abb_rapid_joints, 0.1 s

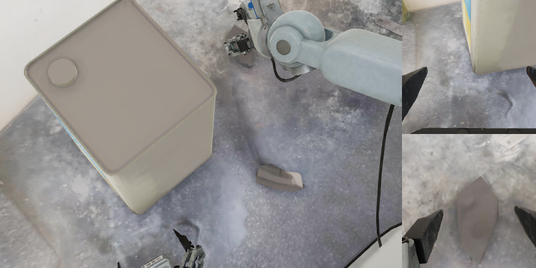R joints -50 71 2 71 55 -32 37, 541 -244 44, 51 -12 -85, -24 -97 -1, 79. L joints 116 -73 -29 -124 -11 15 -3, 291 206 221, 79 -13 -60, -16 -99 0, 101. Camera 155 203 1102, 24 -21 -95, -64 -76 0
T_ROB_R: MoveAbsJ [-50.5,71.5,2.1,70.5,55.3,-32.0,37.4], vmax, fine, tool0;
T_ROB_R: g_MoveTo 78.8;
T_ROB_L: MoveAbsJ [116.0,-72.6,-28.7,-123.9,-10.7,15.0,-2.5], vmax, fine, tool0;
T_ROB_L: g_MoveTo 101.4;

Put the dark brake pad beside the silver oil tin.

T_ROB_R: MoveAbsJ [-48.6,72.4,0.6,64.8,54.0,-29.7,35.0], vmax, fine, tool0;
T_ROB_R: g_MoveTo 68.6;
